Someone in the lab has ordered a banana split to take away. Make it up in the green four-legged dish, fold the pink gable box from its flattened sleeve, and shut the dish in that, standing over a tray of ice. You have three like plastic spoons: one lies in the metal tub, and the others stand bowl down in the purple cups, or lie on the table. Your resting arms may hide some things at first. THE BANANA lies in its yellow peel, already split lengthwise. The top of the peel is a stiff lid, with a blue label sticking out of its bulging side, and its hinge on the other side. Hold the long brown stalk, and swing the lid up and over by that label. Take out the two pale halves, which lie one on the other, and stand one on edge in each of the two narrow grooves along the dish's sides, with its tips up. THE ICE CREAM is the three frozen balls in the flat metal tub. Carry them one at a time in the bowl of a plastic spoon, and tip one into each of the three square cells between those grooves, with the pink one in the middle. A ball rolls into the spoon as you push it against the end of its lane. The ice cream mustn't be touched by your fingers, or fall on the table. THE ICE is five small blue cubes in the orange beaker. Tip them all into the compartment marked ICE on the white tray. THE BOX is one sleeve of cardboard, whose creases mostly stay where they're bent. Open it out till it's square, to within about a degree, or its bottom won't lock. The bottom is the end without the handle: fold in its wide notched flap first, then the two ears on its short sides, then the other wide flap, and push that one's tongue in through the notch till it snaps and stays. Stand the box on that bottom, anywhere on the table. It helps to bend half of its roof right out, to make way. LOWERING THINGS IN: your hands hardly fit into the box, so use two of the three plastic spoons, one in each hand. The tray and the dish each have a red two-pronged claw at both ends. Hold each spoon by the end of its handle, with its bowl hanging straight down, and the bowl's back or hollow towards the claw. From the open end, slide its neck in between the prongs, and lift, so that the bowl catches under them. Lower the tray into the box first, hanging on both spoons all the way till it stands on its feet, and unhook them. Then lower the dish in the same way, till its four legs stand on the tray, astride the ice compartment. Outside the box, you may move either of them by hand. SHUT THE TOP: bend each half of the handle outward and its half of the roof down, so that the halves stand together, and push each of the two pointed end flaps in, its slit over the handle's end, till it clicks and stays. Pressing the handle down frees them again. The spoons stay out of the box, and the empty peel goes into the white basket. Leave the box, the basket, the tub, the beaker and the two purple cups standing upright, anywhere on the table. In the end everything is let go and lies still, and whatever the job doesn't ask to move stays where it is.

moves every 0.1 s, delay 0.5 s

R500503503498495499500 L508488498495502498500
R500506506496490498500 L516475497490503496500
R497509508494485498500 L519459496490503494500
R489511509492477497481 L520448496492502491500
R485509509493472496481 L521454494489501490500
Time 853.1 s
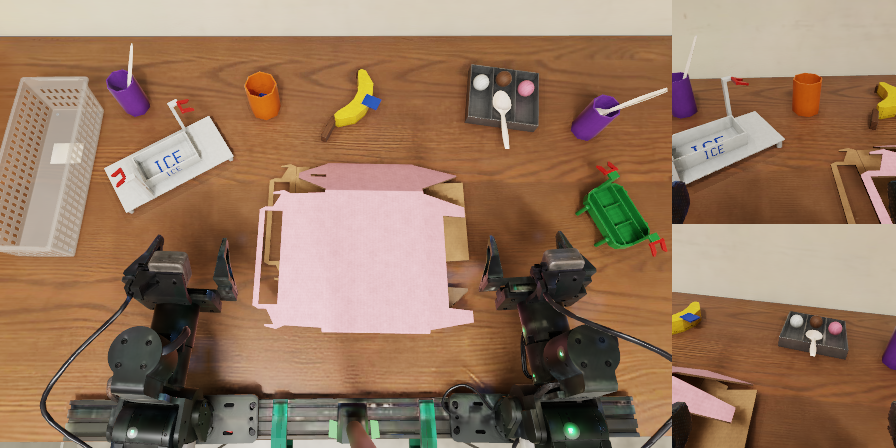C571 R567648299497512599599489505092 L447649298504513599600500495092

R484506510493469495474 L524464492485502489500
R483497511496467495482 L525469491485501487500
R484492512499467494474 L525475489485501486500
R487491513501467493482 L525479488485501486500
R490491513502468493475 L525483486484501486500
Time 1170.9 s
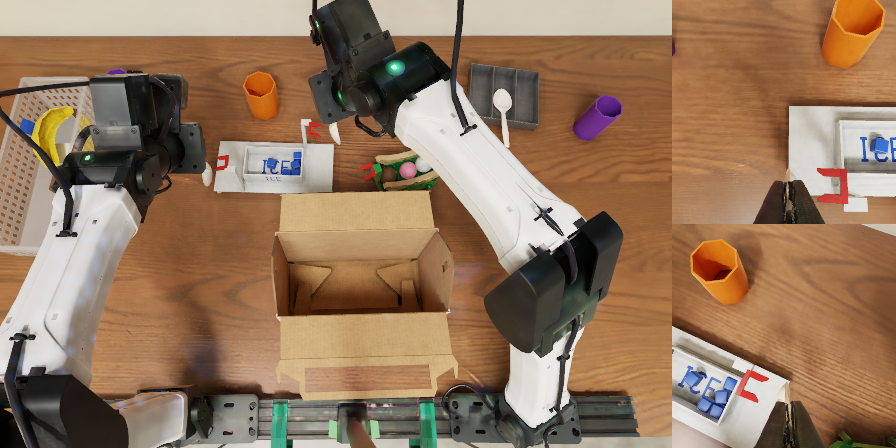C571 R498640354476580554592500540003 L441647338500577564600500499004

R499507500
R499506500
R499504500
hold
hold
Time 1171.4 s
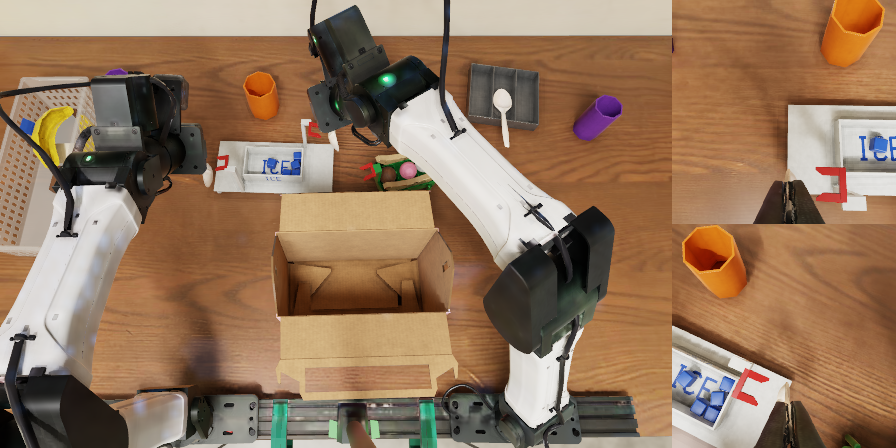C571 R497646354476581554592500540003 L442648338501577564600500499004

hold
hold
hold
hold
hold
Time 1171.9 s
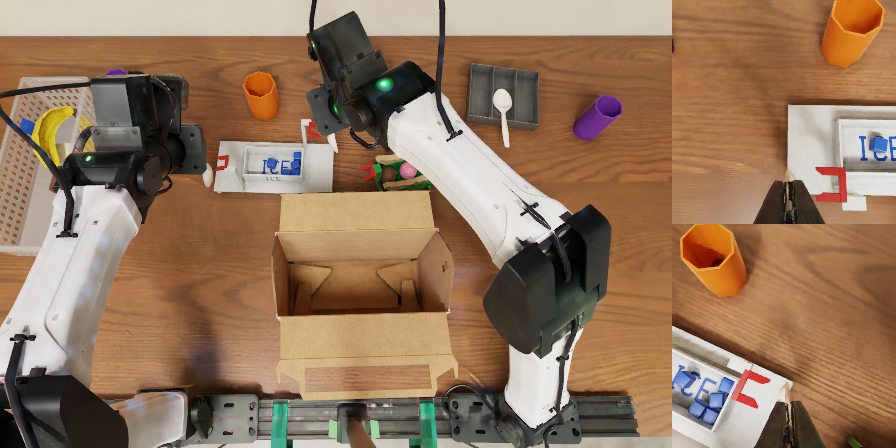C571 R497647354476581554592500540003 L442648338501577564600500499004

hold
R493499500 L504500502
R486499500500500501498 L507500503501501500497
R487499501 L510499504
R492497503 L509501504501499501497
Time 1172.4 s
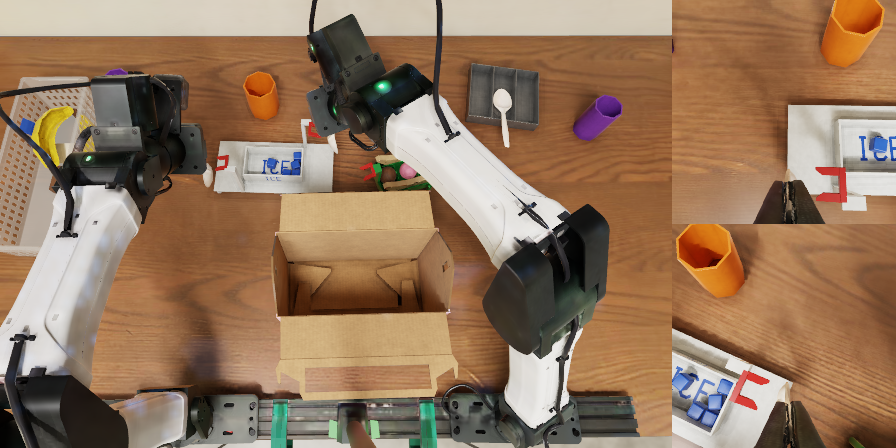C571 R497648354477581555592500539003 L442648338501577564600500499004

R494493504 L509501503
R492493505 L508502502
R488493505 L507503501
R486494504 L507503501
R487494504 L508504501
R487493503 L509503501
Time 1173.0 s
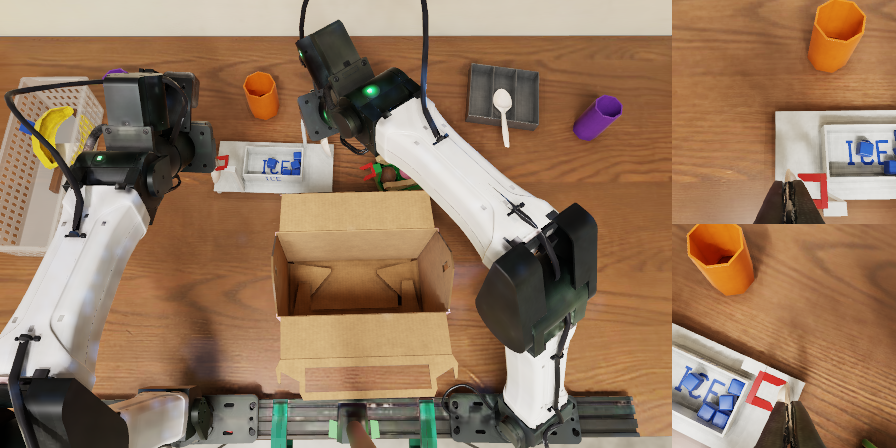C571 R493649353477581554592500539003 L446647339502576565600500497004

R488493503 L509504501
R488493503 L507503501
R489492502 L506502501
R490491500500499503498 L505501501
R491487500500498503498 L504498501
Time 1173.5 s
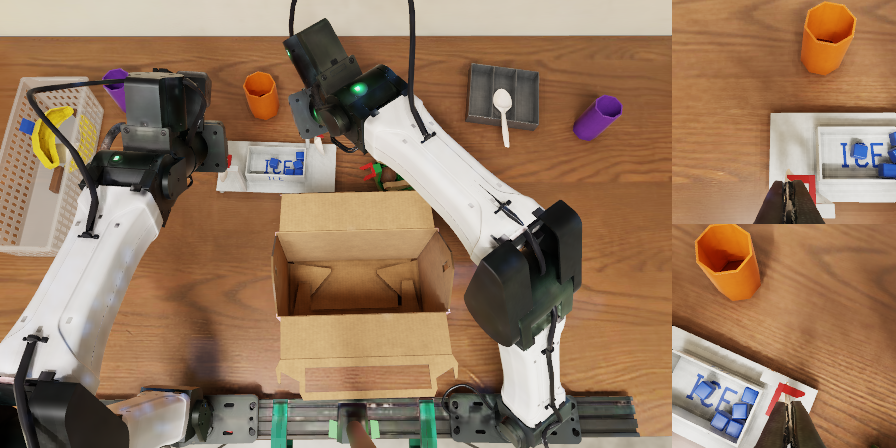C571 R490649353478581554592500538003 L450647339500575566600502498004

R491483500500498503498 L503494501
R491476500501498504498 L502485502
R493472501501498504498 L502476504
R494479501501498503498 L502474507502501498497
R494485502501499503498 L502479508503501498497
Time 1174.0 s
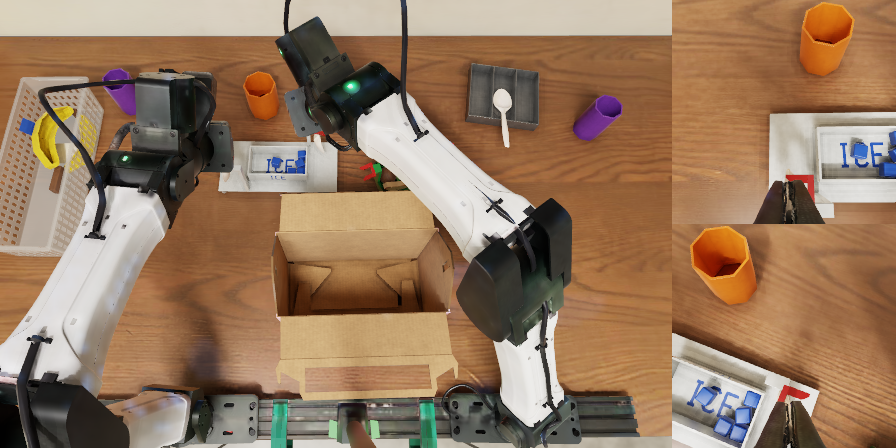C571 R490649354480581555593498537003 L451647339498575566600503499004

R494490502501499503498 L502485508503501498497
R494492502501498503498 L502486507503501498497
R494492502501498503498 L502486507503501498497
R494492501501498503498 L502486507503501498497
R494492501500498503498 L502488507503501498497
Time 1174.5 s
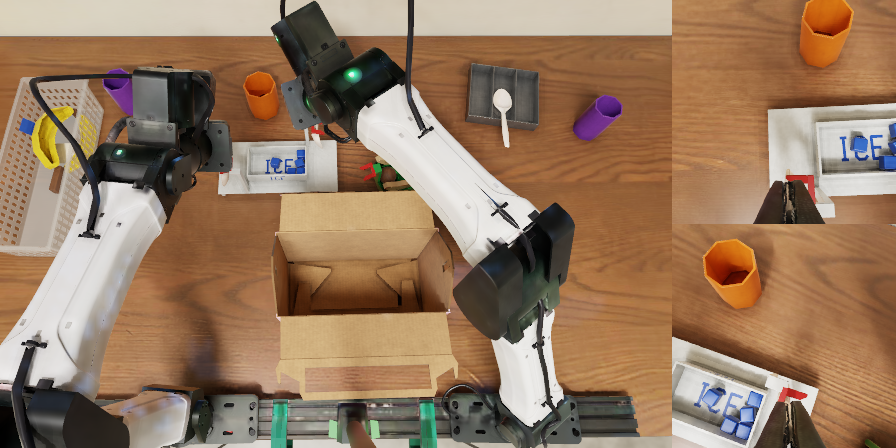C571 R489643354480581555593498537003 L451645337498578563600503499004

R495495500 L502493505
R497497499 L501498502
L500501501
hold
hold
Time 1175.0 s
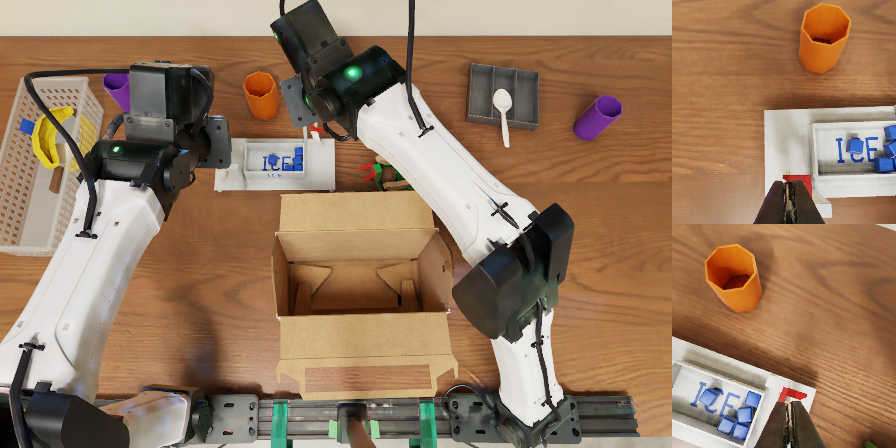C571 R488642354479580555593499537003 L451642338499576564600503499004

hold
hold
hold
hold
L501502501
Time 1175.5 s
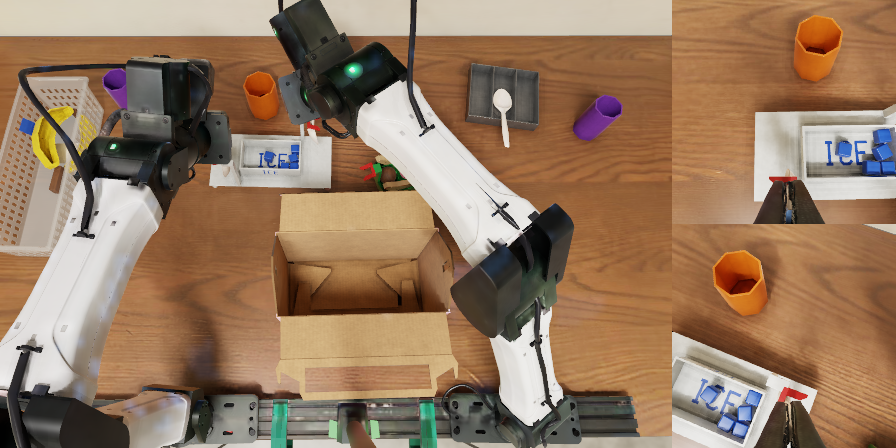C571 R488641354477580555593500538003 L451641339500576565600502498004

L501502500
L501502500
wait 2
R501495499501500500498 L502498499
R503490497502500501498 L504494499
R506482495503500501498 L506486497
R509475492505500502498 L507479496
R514463490507502502498 L511471495
R519452487509503503498 L515465494
R521446488510507503498 L516461495502498500497
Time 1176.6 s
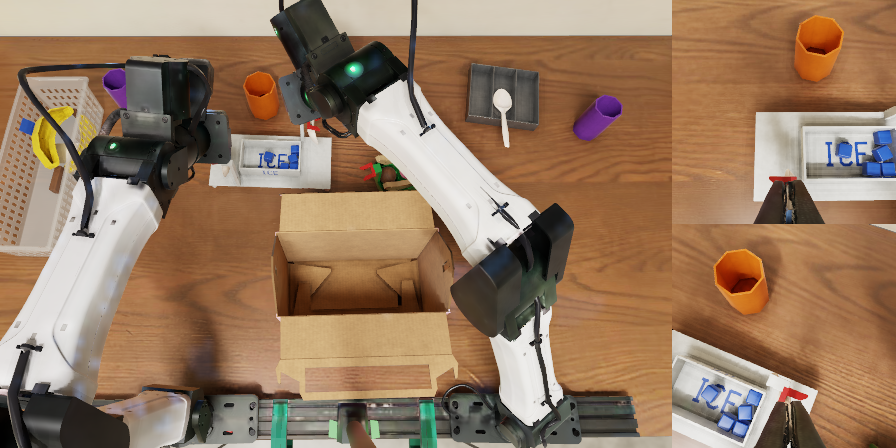C571 R488641354477581555593501538003 L451641339500576565600502498004

R521446488510510503498 L516461496502498500497
R521453489509511502498 L517467497502497500497
R522458489508511502498 L518473497501497500497
R524462490506508502498 L520480496500496500497
R527464490505506502498 L523484496501496500497
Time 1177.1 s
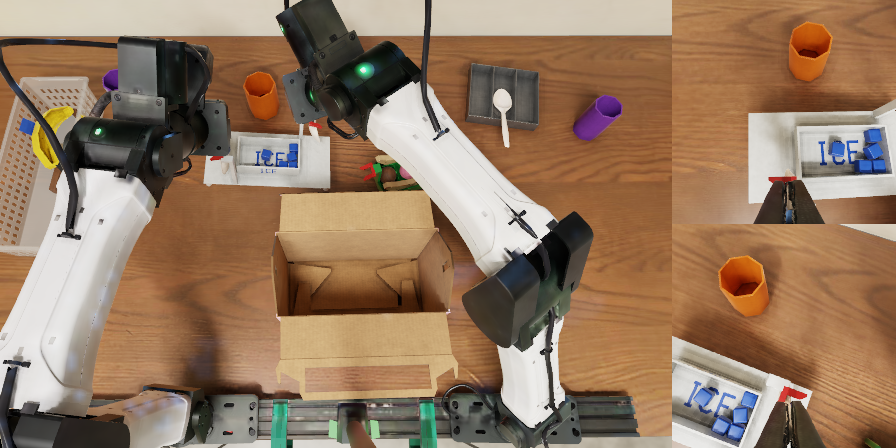C571 R490635352476578558593501538003 L454631337500577564600502497004

R530466491505504502498 L525486496501496500497
R531468491504502502498 L526487496501496500497
R530472489503500501498 L525488496500496500497
R528476488 L524488496501496501497
R527479487 L523487494501498501497
